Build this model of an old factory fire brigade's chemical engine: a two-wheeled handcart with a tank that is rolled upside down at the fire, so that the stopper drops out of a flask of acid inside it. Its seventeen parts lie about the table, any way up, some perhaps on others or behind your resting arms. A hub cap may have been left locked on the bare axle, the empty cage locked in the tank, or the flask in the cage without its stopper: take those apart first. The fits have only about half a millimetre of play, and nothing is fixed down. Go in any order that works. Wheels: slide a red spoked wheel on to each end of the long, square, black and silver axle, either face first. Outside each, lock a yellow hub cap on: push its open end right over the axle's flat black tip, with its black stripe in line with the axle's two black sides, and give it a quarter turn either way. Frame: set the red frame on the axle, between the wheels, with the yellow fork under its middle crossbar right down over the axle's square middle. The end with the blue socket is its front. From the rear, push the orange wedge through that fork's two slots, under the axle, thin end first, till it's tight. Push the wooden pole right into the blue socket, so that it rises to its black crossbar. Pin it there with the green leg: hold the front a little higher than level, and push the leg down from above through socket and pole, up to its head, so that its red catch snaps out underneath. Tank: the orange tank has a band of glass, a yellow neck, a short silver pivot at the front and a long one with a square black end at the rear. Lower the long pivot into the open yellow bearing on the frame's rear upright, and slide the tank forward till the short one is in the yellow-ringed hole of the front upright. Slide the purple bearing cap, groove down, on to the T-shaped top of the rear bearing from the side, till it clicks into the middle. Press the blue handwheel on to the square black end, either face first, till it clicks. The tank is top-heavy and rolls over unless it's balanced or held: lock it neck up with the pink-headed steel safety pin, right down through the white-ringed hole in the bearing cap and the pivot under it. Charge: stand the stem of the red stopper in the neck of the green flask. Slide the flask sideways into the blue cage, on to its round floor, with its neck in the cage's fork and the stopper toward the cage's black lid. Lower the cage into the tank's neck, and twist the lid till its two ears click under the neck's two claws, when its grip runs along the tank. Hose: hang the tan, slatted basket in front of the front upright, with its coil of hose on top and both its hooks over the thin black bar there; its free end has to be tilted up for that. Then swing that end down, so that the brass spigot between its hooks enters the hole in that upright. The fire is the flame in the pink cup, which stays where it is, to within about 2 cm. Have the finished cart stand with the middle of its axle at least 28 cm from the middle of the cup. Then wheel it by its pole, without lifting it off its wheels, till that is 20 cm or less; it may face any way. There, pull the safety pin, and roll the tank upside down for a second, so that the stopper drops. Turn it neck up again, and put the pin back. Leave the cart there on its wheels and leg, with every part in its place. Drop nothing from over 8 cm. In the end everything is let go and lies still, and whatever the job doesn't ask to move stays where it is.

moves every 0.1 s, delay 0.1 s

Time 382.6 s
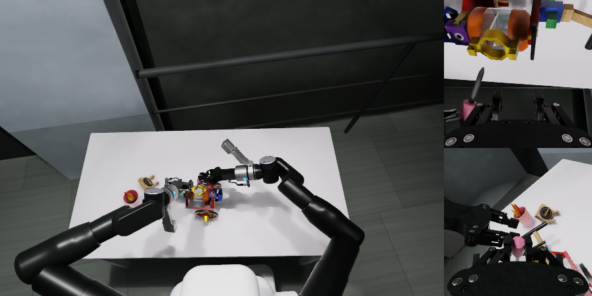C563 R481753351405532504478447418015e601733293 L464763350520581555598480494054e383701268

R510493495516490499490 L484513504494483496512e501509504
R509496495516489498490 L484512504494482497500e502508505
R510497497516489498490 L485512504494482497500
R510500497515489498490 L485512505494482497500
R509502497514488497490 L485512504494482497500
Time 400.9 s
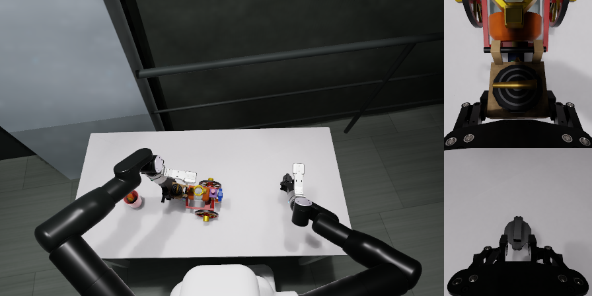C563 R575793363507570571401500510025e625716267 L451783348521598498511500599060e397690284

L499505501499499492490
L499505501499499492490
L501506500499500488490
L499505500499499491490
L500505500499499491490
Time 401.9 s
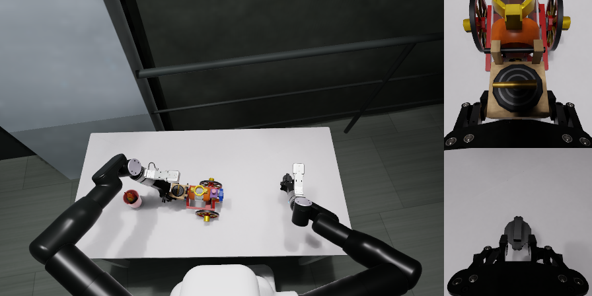C563 R575793363507570571401500510025e625716267 L453788348557582495510498599060e390701279

L500506499498500489490
L502506499498499487490
L501506499498499490490
L500504499499500496490
hold
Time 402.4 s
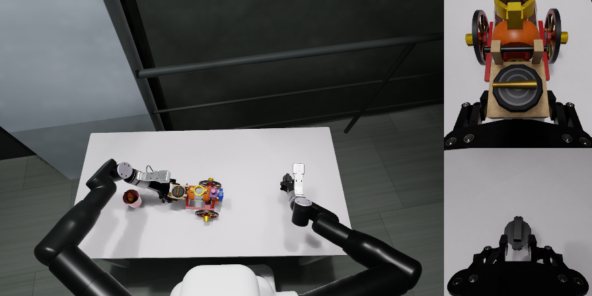C563 R575793363507570571401500510025e625716267 L453790348570571494510499600060e390707279

hold
hold
R500503503501499500494 L500500500500500500514
R500506507502498499494 L500500500500500500508
R501508507 L500500500500500500506
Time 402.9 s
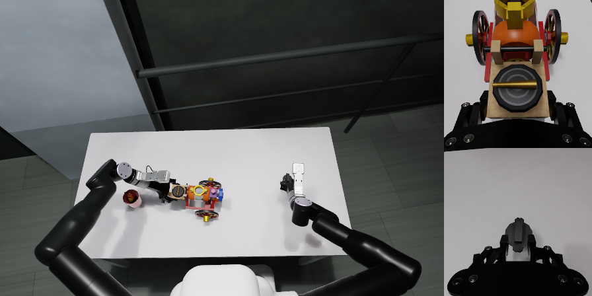C563 R575793364506569572400500509020e625717267 L453791348570571494510499600065e390708279

R500508506
R501506506
R501504504
R501504504
R500505505
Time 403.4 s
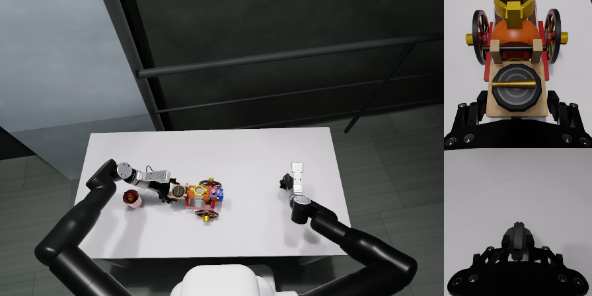C563 R575796367506569572400500508020e624719269 L453790348570571494510499600066e390707279

R500505504
R500503502 Le502495502
Le502495502
R500500500500500500481
R500501500500500500481
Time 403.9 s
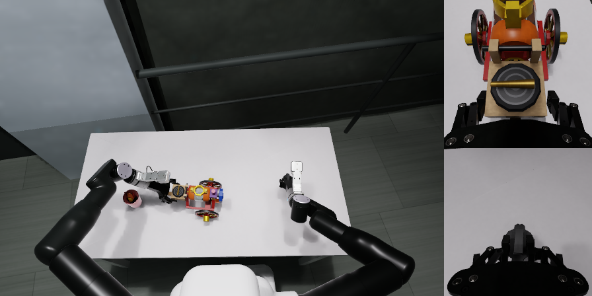C563 R575798368506569572400500508011e623720270 L453791348570571494510499600066e390707280

R500501500500500500490
R500501500500500500491
R500501500500500500491
hold
hold
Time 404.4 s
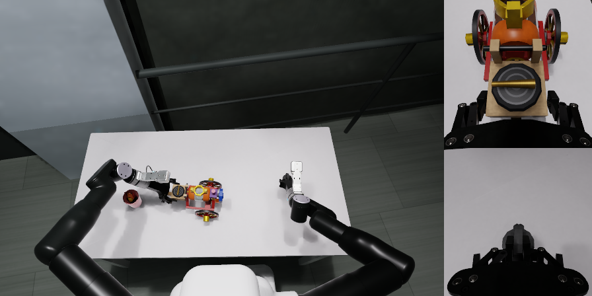C563 R575798368506569572400500508011e624719270 L453790348570571494510499600066e390706280

hold
R500495499 L496497500
R500489499 L493493501
R497478501 L486486502499499500500
R494468504 L481481502
R481469507502497502491 L483485502498494498500
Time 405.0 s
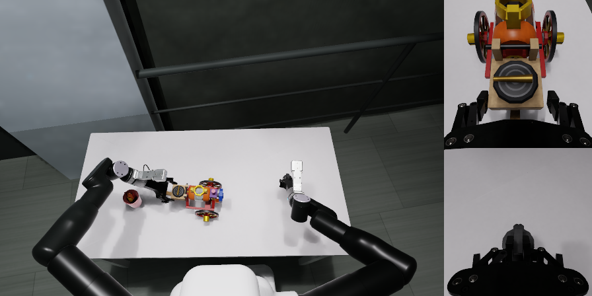C563 R574792367507570571400501509011e624718270 L449786348570571493509500600066e389705278

R471476508501495503491 L489491501497491497500
R472483507500496503491 L493497498497493498500
R470484507501495503491 L496499498497492497500
R466485506501494503491 L497500497496490496500
R462485506500494503491 L496502496495490496500
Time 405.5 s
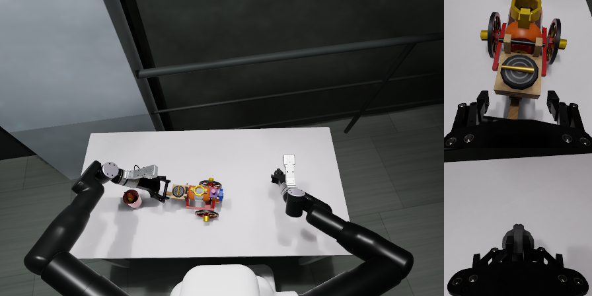C563 R560785369497570571400496500011e622719274 L445783348574567502494505600066e385705273

R476488505500496502491 L497502496496494498500
R476487504501496501491 L497503496496494498500
R471486503500495501491e492508511 L498503496495491496500
R462483503500493503491e490509514 L496504495495489496500
R476488502501496502491 L497504495497494498500
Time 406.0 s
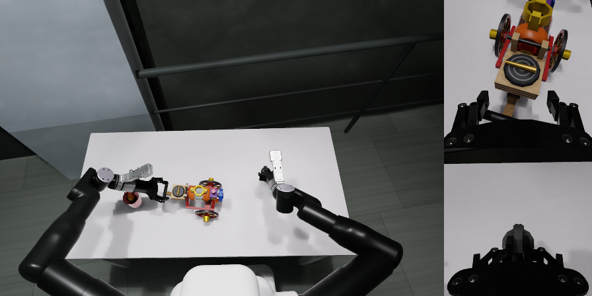C563 R545780370489571569401493491011e618721280 L443784348577563509479513597066e383706268

R477489500501496501491 L498503495496494498500
R470485500500494501491 L498503496495491496500
R462481499500492502491 L496503495495490496500
R477485501501496501491 L498504495496494498500
R478485500501496501491 L499503496496494497500
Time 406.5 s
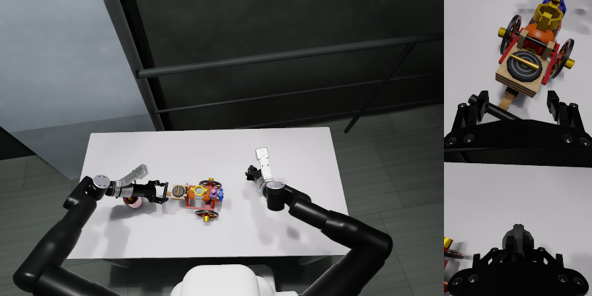C563 R533776369482572568402492483010e613723285 L442784346579560515467520593066e380708263

R471484498501493501491 L498503496496491496500
R464480497501492501491 L495504495495489496500
R477486498501495501491 L498503495496494498500
R477485497502495501491 L498503495496494498500
R472483495501493500491 L498502496496491496500
